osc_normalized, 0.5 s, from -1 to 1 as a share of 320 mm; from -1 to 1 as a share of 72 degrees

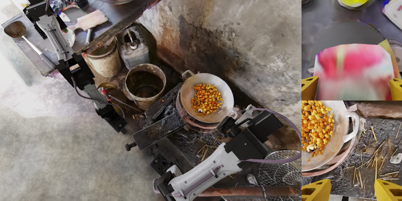R 272 -270 311, 49 0 -87, 3 -100 1, 48. L 89 655 312, 4 62 -78, 100 -9 -2, 67. Camera -30 -124 907, 27 25 -93, 68 -73 0

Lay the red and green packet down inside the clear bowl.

[0.000, 0.000, 0.000, 0.000, 0.000, 0.000, -0.03, -0.025, -0.020, -0.109, -0.003, -0.004, 0.000, 0.42]
